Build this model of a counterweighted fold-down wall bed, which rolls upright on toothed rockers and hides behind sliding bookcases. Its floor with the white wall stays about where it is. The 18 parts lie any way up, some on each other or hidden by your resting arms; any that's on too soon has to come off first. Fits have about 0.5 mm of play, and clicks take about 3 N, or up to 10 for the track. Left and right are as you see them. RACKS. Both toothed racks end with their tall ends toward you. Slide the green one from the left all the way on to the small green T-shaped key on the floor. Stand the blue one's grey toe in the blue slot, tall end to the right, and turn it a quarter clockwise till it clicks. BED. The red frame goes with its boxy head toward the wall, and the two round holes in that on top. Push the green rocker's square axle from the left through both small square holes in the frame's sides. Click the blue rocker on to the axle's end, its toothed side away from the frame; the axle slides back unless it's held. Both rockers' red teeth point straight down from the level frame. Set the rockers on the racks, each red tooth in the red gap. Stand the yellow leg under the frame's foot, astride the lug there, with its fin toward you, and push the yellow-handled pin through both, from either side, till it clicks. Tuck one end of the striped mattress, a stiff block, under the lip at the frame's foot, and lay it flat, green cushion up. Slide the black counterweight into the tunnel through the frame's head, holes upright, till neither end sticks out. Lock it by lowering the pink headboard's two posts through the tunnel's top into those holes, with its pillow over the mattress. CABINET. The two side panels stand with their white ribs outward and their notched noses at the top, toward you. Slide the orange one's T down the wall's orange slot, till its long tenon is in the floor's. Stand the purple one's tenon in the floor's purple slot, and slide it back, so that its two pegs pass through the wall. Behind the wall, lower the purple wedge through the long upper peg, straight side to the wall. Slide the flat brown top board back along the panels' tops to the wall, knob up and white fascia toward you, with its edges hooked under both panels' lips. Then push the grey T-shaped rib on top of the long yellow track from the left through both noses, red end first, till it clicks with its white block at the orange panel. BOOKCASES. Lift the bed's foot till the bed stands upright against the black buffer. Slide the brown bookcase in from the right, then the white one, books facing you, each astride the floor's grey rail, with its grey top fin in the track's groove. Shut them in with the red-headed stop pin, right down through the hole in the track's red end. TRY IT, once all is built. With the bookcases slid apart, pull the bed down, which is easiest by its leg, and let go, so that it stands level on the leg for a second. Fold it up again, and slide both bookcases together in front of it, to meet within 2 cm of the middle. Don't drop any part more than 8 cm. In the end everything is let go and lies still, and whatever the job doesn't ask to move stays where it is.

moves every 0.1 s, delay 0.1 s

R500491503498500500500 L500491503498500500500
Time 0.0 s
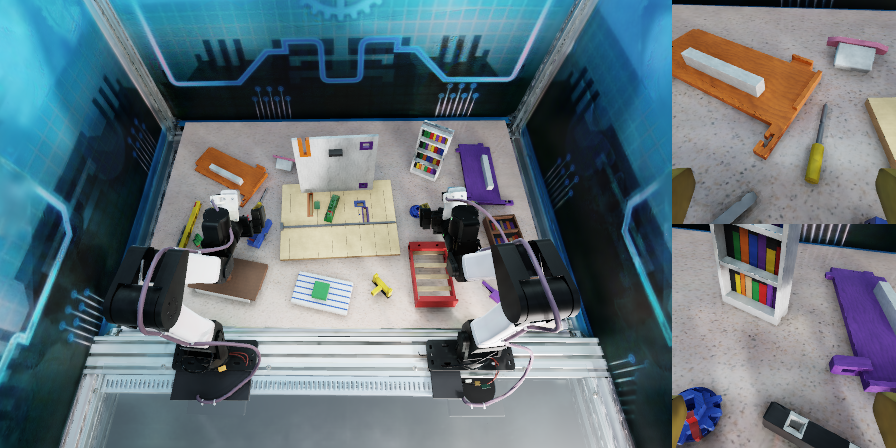C561 R569715386504540591599489500093 L426716385501542591600497501093

R500481505496499500500 L499482505496501500500
R500458506496499500500 L499458506496501501500
R499435508498499501500 L498434508499501501500
R501428496497498501500 L498427497498502501500
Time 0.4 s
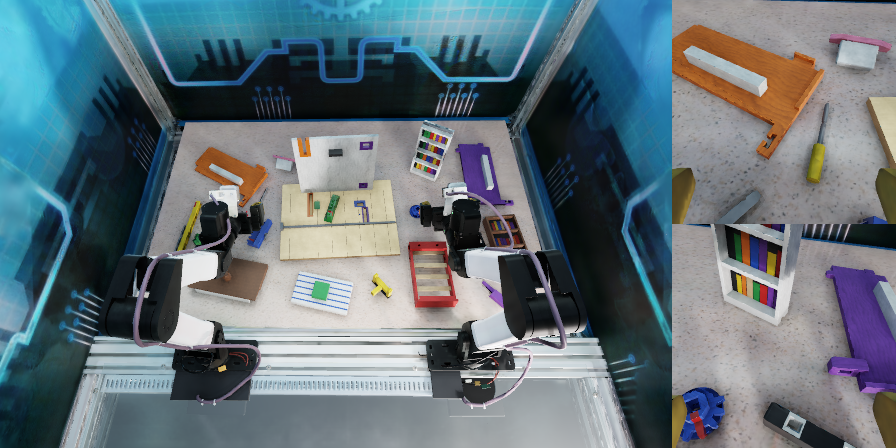C561 R568709387504543590599489501093 L425710387500546589600497501093

R503435483492498501500 L497436484494503501500
R505451469486497500500 L495451470487504502500
R505460463482497500500 L494458463484506503500
R506468461479496499500 L491462460480507505500
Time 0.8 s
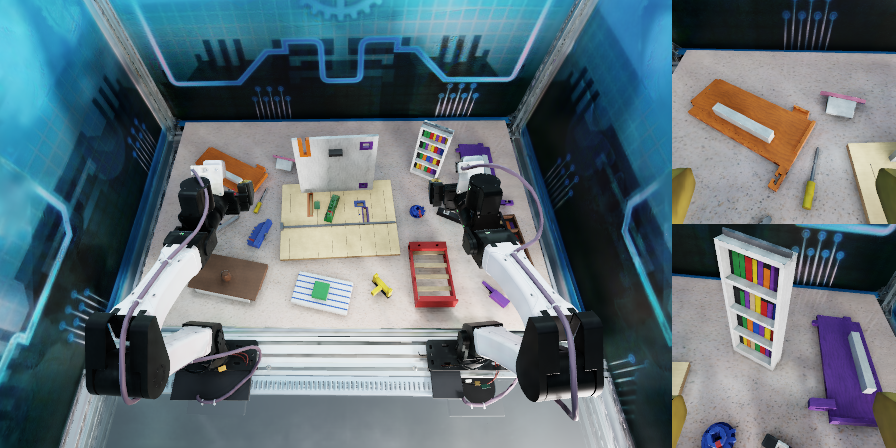C561 R569684384502542591600491502093 L423686385500544590600498501093

R507472461477495499500 L490465458479508506500
R508475458475494499500 L490469454476509505500
R507476452474493500500 L492473449475510505500
R503476443474492502500 L496476442476511503500
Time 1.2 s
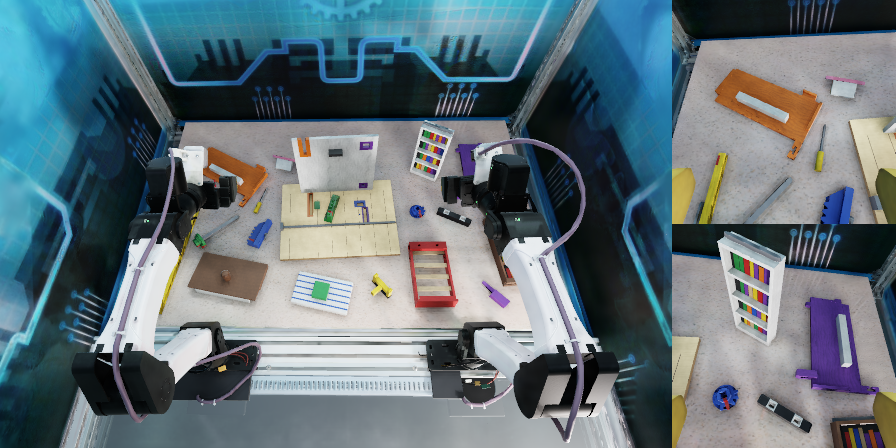C561 R573671376501557582599491506093 L418671376500558581600503497093

R500477435474492503500 L500479438476511501500
R496485438477492504500 L504487441478511499500
R493493445480493504500 L508492448482509498500
R492499455483494504500 L510497457485508497500
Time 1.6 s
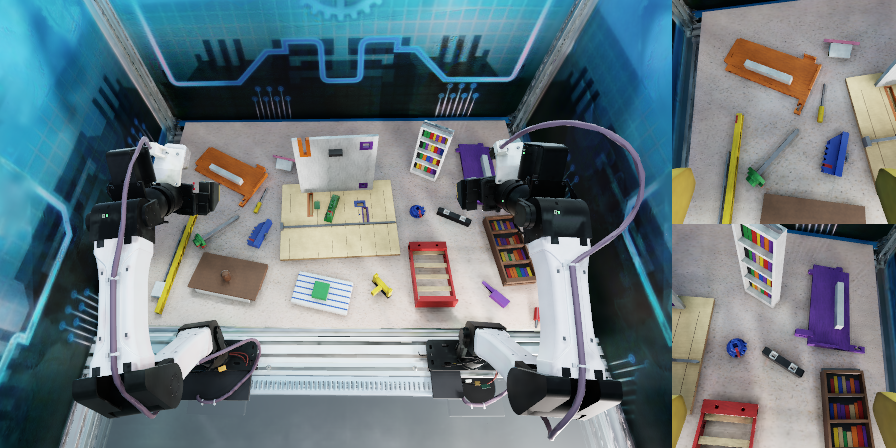C561 R575660361496571570599494511093 L415660362502571571599506491093

R492498463487495504500 L510499464488507497500
R494494471491496503500 L507494471492506497500
R495494477494497503500 L507493477494505497500
R496490478495498502500 L506489478496504498500
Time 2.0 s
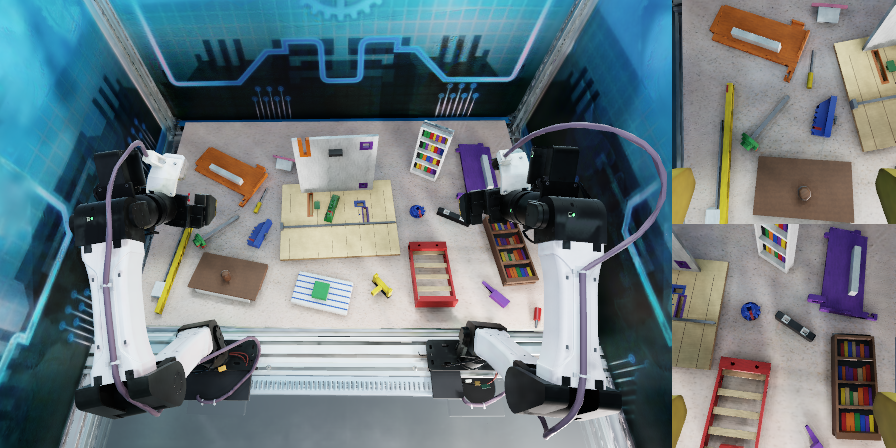C561 R574659352492579561599498515093 L416660353506578562599503486093

R497486477496498502500 L506486477496504498500
R497486482498498502500 L505488482497503498500
R498492487 L506492487498503497500
R497498491498498502500 L507497491498503497500
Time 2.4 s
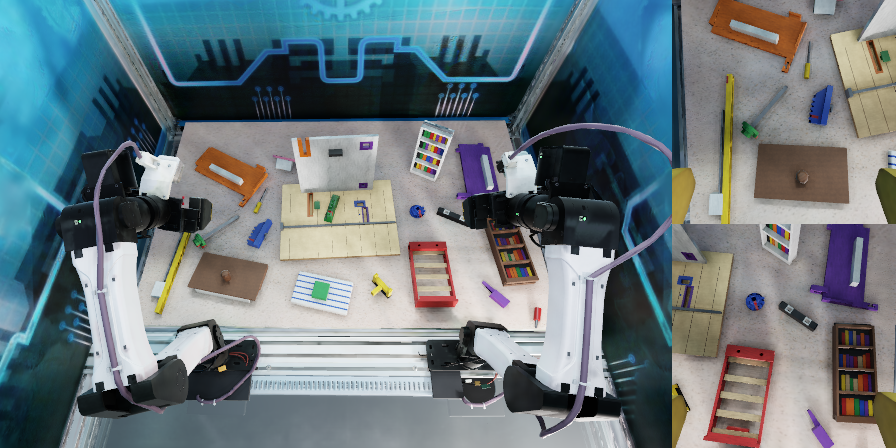C561 R573656348491580559599499515093 L416657349507580560599503485093

R497498493 L506498493499502497500
R497497494 L505496495500502498500
R497496495 L505496495
R498496496 L504495496
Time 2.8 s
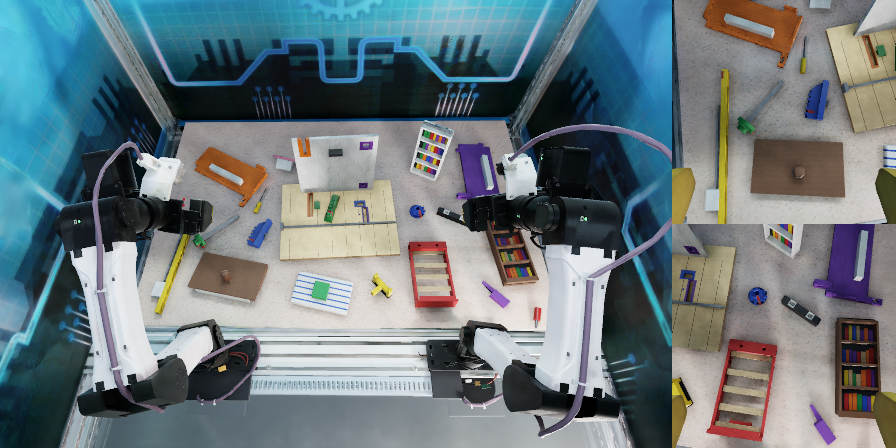C561 R573657346490581558599501516093 L416657348508581558599501484093

R498496498 L503496497
R499497499 L502497498
L501499499
L500499499
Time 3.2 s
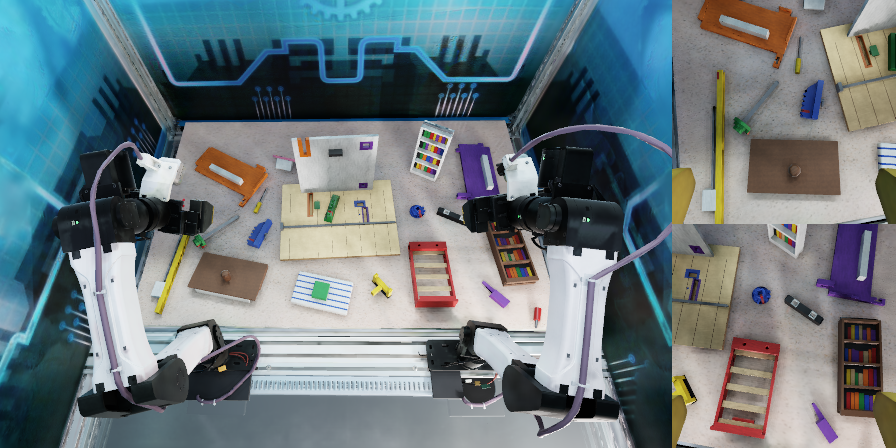C561 R573656346489581558599501517093 L417656347510581558599500483093

hold
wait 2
L503504512500499500492
L506509525498499500492
L519522548496499500480
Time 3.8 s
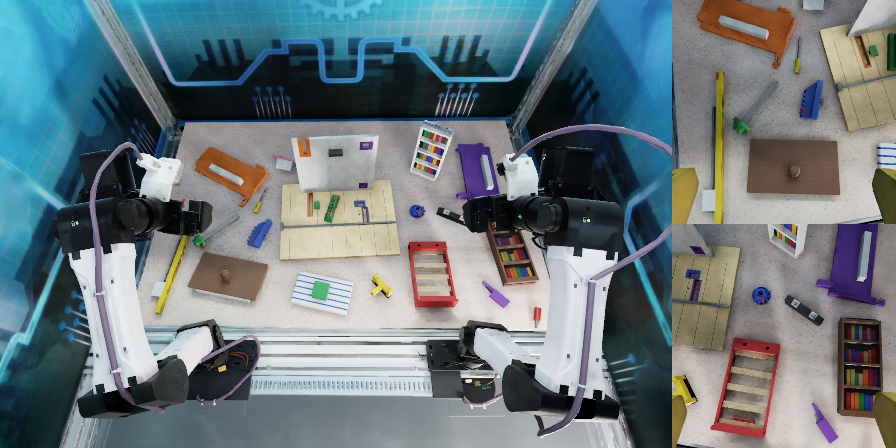C561 R573655346489581558599501517093 L418656347511580558598500482088

L527534567495498501484
L540546576495497502477
L547553575497494503484
L555551563500493503478
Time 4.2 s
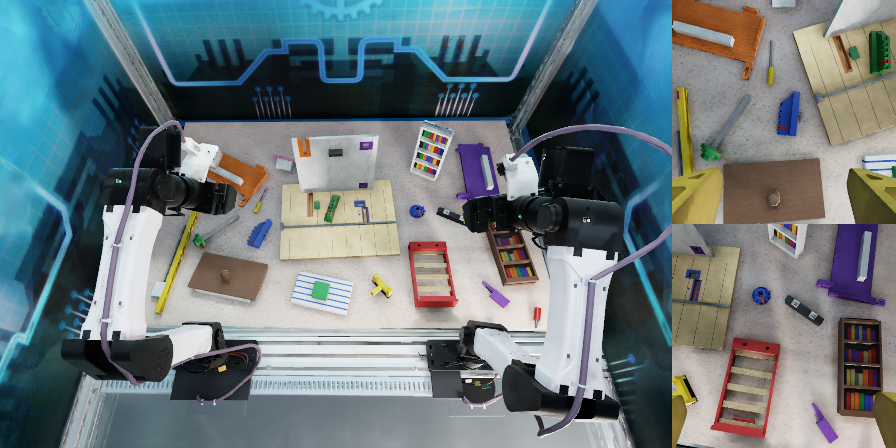C561 R573655346489581558599501517093 L432667363517586549596496474059

L559546556503492503486
L561548545504492503490
L564552538505492503500
L569557525505492503500
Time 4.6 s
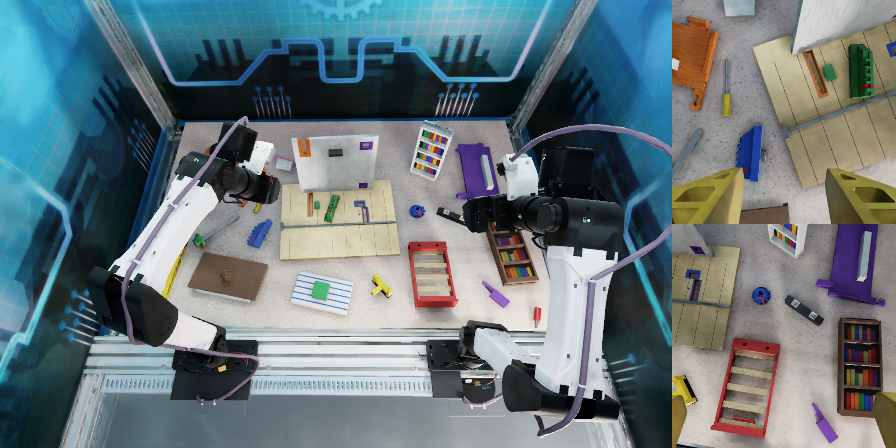C561 R573655346489581558599501517093 L454682375516588545596497471040

L573559518506493502500
L566555511507493502500
L557550506507492501500
L539538504506493502500
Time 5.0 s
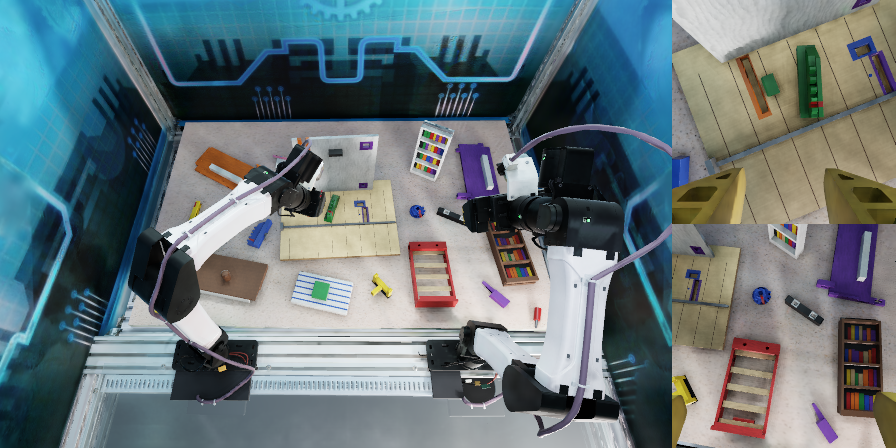C561 R573655346489581558599501517093 L478699376516588545595498469039

L526531502505494502500
L511522504505494503500
L502517505504494503500
L498515506503495504500
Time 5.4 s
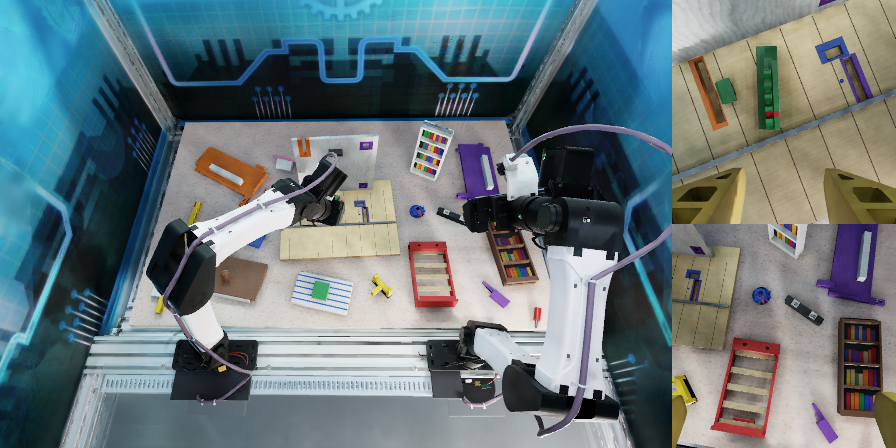C561 R573655346489581558599501517093 L487705375517587547595498469039

L497515505503496504500
L497516504502496505500
L497516504502496505500
L497515503501497504500
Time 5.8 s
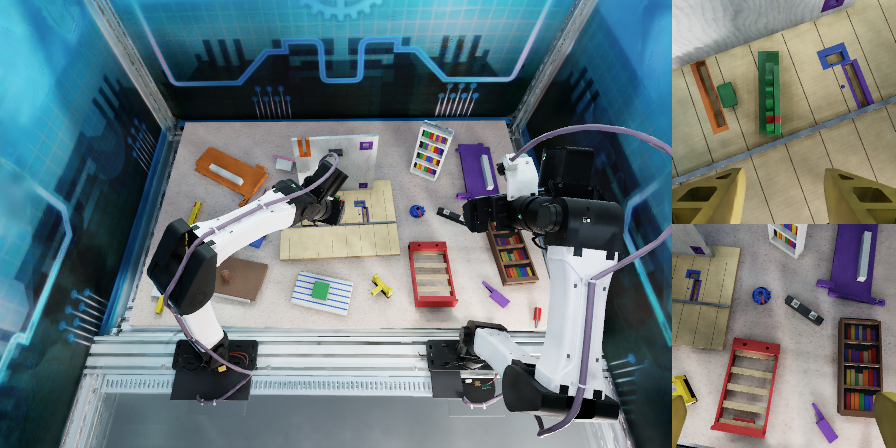C561 R573655346489581558599501517093 L488706376516586548596499471039

L497509501501498503500
L498502501
L500498501
hold
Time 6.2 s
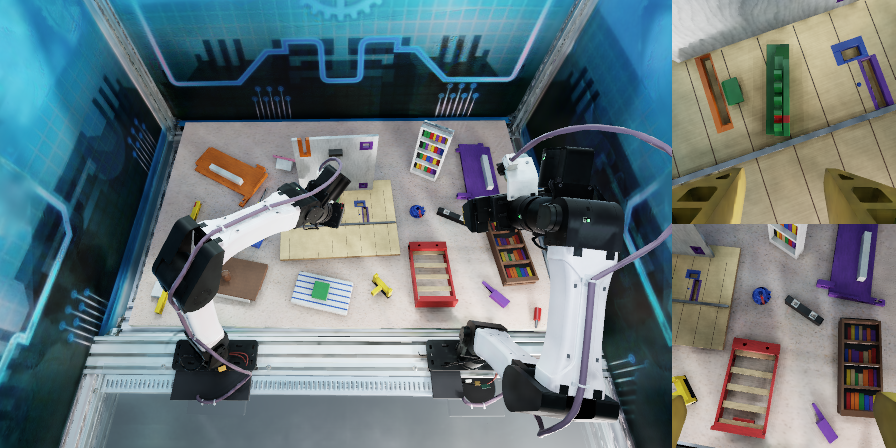C561 R573655346489581558599501517093 L487709376512586549596502473039

hold
hold
L503509508500501498500
L505519517501501497500
L504529521
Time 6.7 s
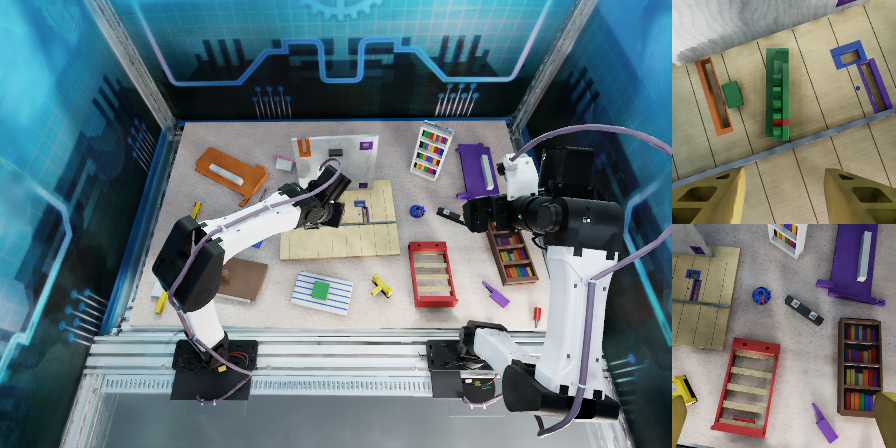C561 R573655346489581558599501517093 L487709377512586550596502473039

L503532519
L501527517
L503515513500502498500
L504511511500503497500
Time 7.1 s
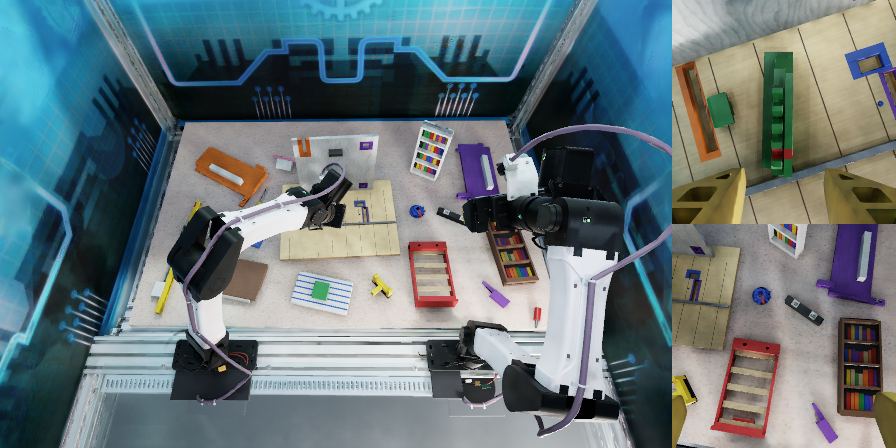C561 R573655346489581558599501517093 L488719382511586551597503475039

L504511509499503498500
L503512509498502498500
L502513507498502499500
L502509507498502498500
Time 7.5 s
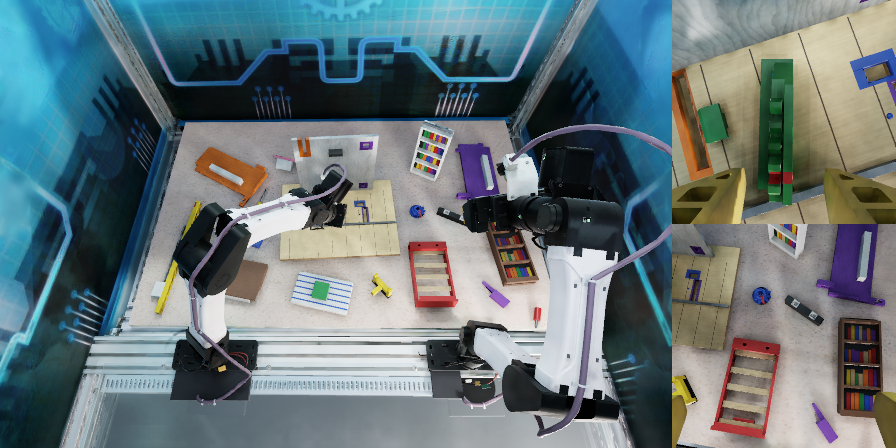C561 R573655346489581558599501517093 L488723384511585551597503475039

L503506507499502498500
L502506507499502498500
L502507507498502498500
L502505506498503498500
